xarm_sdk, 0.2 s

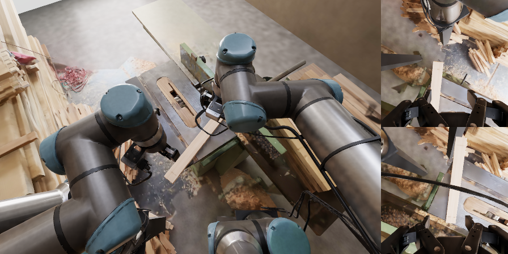R 390 -103 202, 7 -4 -100, 52 85 0, 78. L 258 100 202, 7 -4 -100, 53 85 0, 77. Camera 73 3 753, 44 0 -90, 0 -100 0
right.set_servo_cartesian([389.7, -103.3, 201.5, 179.7, 4.6, 148.6])
right.set_gripper_position(754)
left.set_servo_cartesian([258.3, 99.6, 202.0, 179.9, 4.7, 148.1])
left.set_gripper_position(751)

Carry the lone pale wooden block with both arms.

right.set_servo_cartesian([389.6, -63.8, 101.4, 180.2, 0.3, 142.6])
right.set_gripper_position(753)
left.set_servo_cartesian([232.7, 61.3, 102.1, 179.8, 0.2, 142.4])
left.set_gripper_position(749)
